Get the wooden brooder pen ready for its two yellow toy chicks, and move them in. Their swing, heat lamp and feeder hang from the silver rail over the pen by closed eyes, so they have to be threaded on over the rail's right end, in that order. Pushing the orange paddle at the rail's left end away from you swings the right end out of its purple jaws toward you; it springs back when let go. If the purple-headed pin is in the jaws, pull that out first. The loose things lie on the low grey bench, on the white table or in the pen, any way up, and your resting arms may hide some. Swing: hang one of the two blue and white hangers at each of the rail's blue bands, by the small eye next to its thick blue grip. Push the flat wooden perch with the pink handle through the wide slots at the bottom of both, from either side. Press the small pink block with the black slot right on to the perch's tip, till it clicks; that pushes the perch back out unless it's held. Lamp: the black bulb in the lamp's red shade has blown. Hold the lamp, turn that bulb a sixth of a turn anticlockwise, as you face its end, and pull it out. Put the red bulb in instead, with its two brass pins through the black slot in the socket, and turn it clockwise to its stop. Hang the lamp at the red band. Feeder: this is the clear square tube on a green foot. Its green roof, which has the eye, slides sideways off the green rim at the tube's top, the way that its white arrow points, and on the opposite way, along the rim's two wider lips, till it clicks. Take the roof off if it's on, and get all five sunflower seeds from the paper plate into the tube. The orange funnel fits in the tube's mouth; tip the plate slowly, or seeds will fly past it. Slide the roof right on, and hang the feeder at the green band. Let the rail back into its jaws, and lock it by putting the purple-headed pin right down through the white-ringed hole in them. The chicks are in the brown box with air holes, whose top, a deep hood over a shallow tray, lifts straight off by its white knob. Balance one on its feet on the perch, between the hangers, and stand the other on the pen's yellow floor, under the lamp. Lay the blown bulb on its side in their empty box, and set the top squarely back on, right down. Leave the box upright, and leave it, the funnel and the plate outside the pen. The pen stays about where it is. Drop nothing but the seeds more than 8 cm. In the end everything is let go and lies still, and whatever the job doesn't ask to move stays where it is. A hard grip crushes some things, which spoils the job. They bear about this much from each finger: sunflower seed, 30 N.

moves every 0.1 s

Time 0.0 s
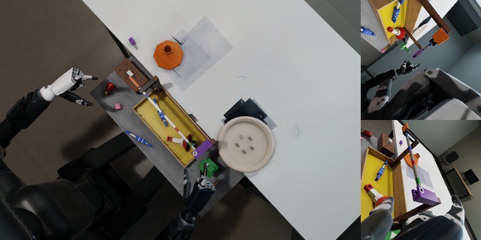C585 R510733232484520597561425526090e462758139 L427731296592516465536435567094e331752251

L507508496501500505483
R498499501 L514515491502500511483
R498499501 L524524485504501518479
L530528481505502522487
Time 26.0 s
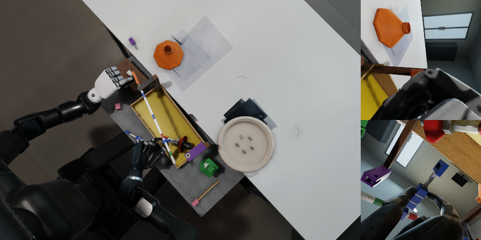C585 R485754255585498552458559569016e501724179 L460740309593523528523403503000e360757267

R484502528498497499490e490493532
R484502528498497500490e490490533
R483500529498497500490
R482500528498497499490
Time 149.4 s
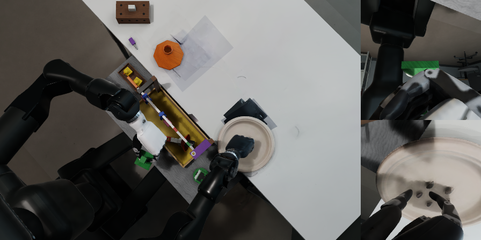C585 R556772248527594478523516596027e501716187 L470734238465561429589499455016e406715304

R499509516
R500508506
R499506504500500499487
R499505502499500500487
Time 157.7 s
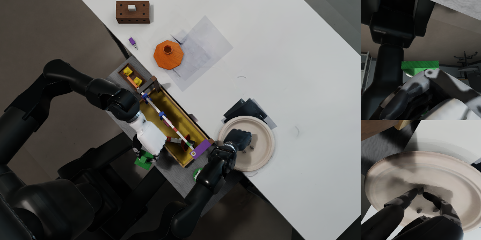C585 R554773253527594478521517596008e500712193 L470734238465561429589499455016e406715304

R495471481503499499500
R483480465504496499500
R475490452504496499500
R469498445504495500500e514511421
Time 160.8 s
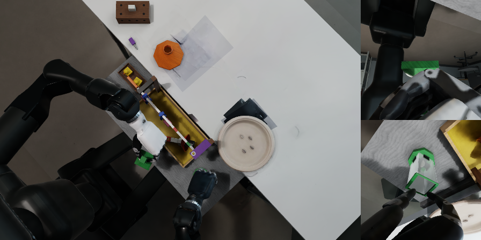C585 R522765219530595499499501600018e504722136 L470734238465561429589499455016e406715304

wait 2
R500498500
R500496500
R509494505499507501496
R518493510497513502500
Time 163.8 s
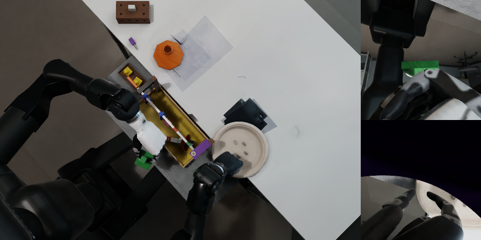C585 R540763231505596472555521581018e504722172 L470734238465561429589499455016e406715304

R501500497e498504500
R500500498e497504501
R498502499
R496504499
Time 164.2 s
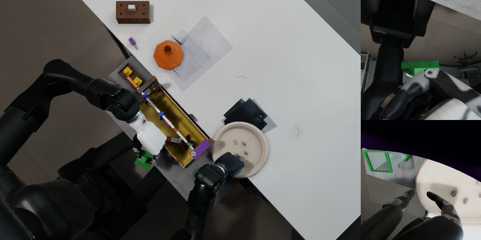C585 R540763231505596472555521581018e504723172 L470734238465561429589499455016e406715304

hold
hold
hold
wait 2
R508502504500494498500
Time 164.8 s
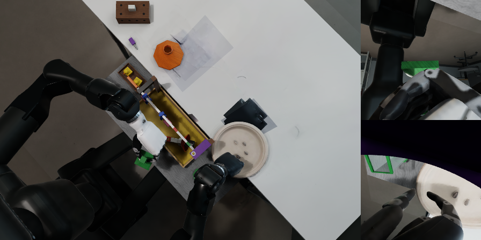C585 R540763231505596471554522581018e504723172 L470734238465561429589499455016e406715304

R516505508500487496500
R526507513501480494500
R534508516501474493500
R535508516501475493500
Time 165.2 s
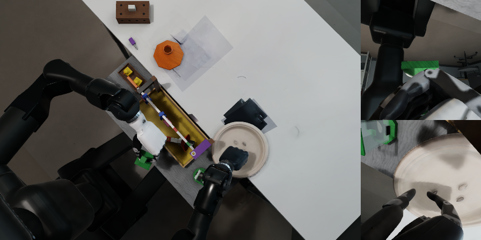C585 R550768237522595476527518595018e505721173 L470734238465561429589499455016e406715304

R532508515501478494500
R519511510501487496500
R509515503501496499500e502491507
R501514503e502494505
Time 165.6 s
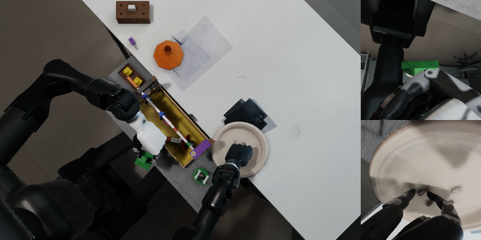C585 R556774240529594481511517598018e506717176 L470734238465561429589499455016e406715304

R504506501
R503505500500502499490
R501506500500501500490
R499507499500500500490
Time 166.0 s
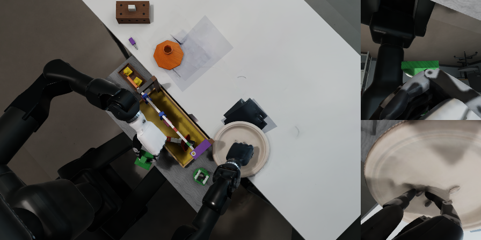C585 R557775241530594482512515598011e506716177 L470734238465561429589499455016e406715304

R499507498499500500494
R499506498e502496500
R498506499500500501505e502496500
R499504499500500501505
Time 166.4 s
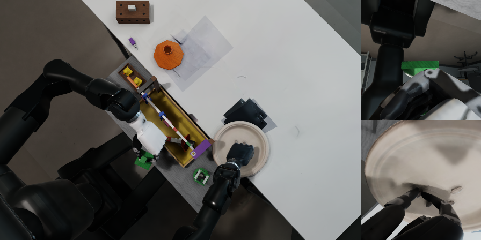C585 R557775240531593481512516598003e506714177 L470734238465561429589499455016e406715304

R498505499500500501505
R498505499
R498505499
R498505499
R498505499
R498505499
R498505499
R498505499
R498505499
R498505499
R499501499500501500509
R500497499500501500509
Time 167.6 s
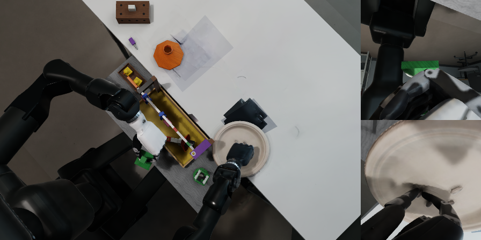C585 R557775240531593481512516598005e506714177 L470734238465561429589499455016e406715304

R500495498500501501514
R500493499501500501513
R502483499501500500509
R501476499500501500505
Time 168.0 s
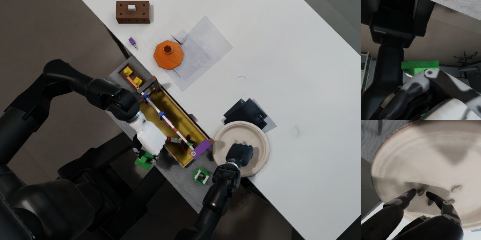C585 R556772240529594480512517598016e508713175 L470734238465561429589499455016e406715304

R505470490502502497500e513481478
R508467482504502494500e515480466
R515470466503503490500
R518476458503504489500
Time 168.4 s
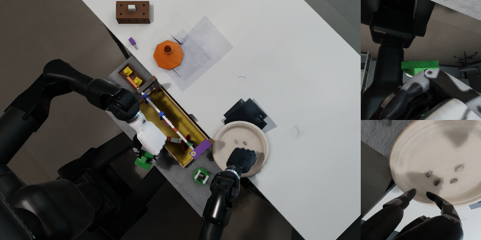C585 R557761235537592485514510598017e512708165 L470734238465561429589499455016e406715304

R513488462502504492500
R510494470501503495500
R506497483500502497500
R503499492
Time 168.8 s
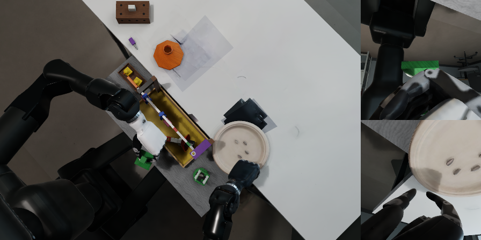C585 R560759226542589485517509598017e513707155 L470734238465561429589499455016e406715304

R502499497
R502499498
R502499498
R502499499
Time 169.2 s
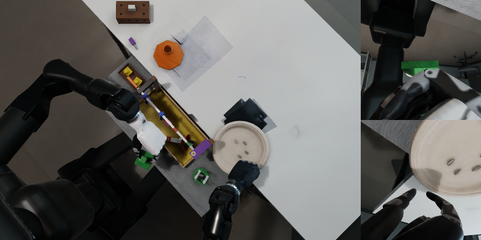C585 R560759225542589484517509598017e513707155 L470734238465561429589499455016e406715304

hold
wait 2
R499505511500499503500
R497512522499499506500
R493520537498497510505
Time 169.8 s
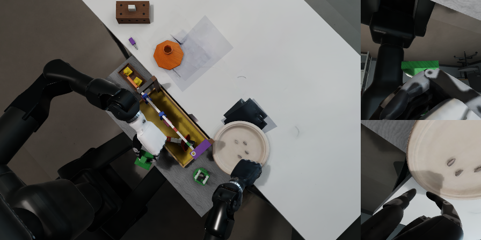C585 R561762227538591482518512598017e512708160 L470734238465561429589499455016e406715304

R488525549497496512505
R489525542498496508500
R488524533500496504500
R490521518501497503500
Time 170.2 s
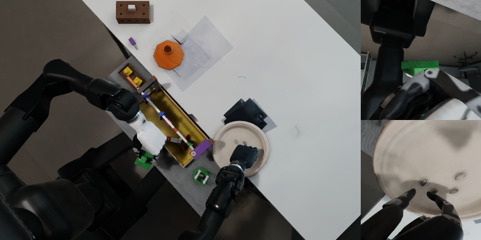C585 R560771239530593481514515598018e509710176 L470734238465561429589499455016e406715304

R493518508
R496512503500499501491
R496509501499500501491e499498505
R495507503500499501491e500496504
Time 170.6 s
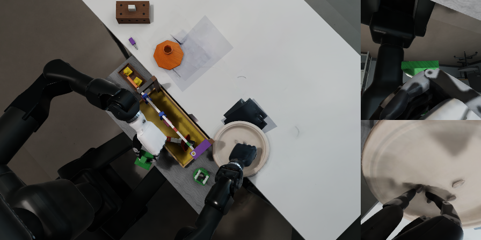C585 R560775240531593481514515598012e507711178 L470734238465561429589499455016e406715304

R496506502499499501493
R496505501
R495505502500499501505
R495505502500499501505
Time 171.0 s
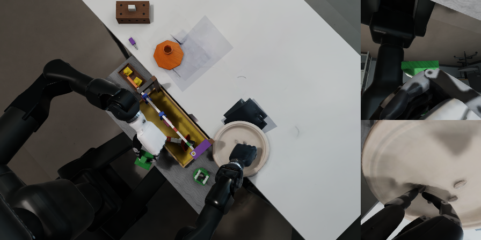C585 R560775240531593480514516598005e508710179 L470734238465561429589499455016e406715304

R495505502
R494505502
R495505502
R495505501
R495504502
R496505501
R495505501
R495504502
R495504502
R495505501
R496494501
R497484501
R493476496501500502500
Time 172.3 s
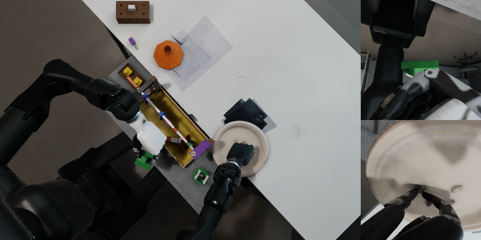C585 R556774240529594480512517598005e508709177 L470734238465561429589499455016e406715304

R492470490502500502500
R481475480505499503500
R470484471506498504500
R463492462505497506500e509493441
